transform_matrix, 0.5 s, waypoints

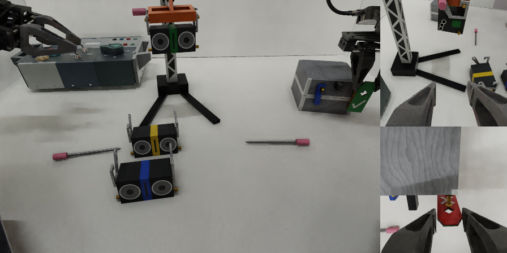R 318 -354 92, -1 1 -100, -17 -98 -1, 30. L 332 232 178, 15 -92 -36, -99 -16 -1, 35. Camera -108 0 315, 79 2 -61, 1 -100 -2
right matrix: 0.985 -0.174 -0.008 0.318 -0.174 -0.985 0.007 -0.354 -0.009 -0.005 -1.000 0.092; gripper: 0.030
left matrix: 0.054 -0.986 0.155 0.332 -0.360 -0.164 -0.918 0.232 0.931 -0.006 -0.364 0.178; gripper: 0.035

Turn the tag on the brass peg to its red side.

right matrix: 0.935 0.355 -0.008 0.308 0.355 -0.935 0.003 -0.353 -0.007 -0.006 -1.000 0.096; gripper: 0.026
left matrix: 0.055 -0.986 0.156 0.332 -0.360 -0.165 -0.918 0.232 0.931 -0.006 -0.365 0.178; gripper: 0.036
